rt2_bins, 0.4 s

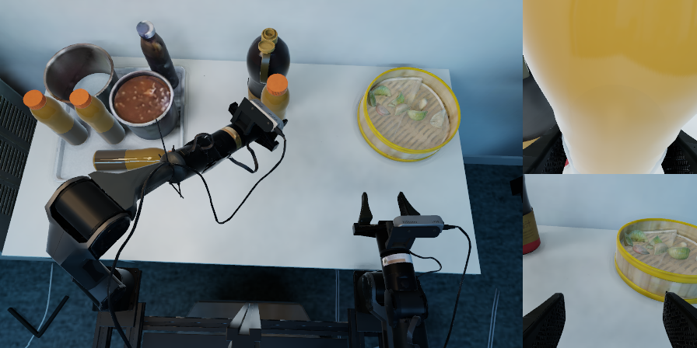R 182 -293 168, 96 0 -27, 1 -100 5, 71. L 386 -55 160, 64 -65 -41, -71 -70 0, 60. Camera -8 -26 895, 32 -1 -95, 1 -100 1

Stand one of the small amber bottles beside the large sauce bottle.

0 136 134 137 134 147 133 79 137 93 121 127 127 122 203
